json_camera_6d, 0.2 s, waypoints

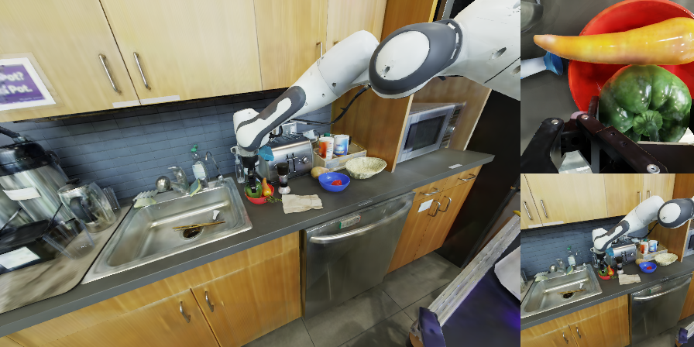R -29 67 771, 11 90 43, 4 43 -90, 79. Camera 600, -12 -90 -43
{"arm": {"position": [-0.029, 0.067, 0.771], "rotation": [0.993, -0.117, -0.013, 0.038, 0.427, -0.904], "gripper": 0.079}}

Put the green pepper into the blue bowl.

{"arm": {"position": [-0.030, 0.054, 0.763], "rotation": [0.992, -0.124, -0.017, 0.037, 0.424, -0.905], "gripper": 0.039}}
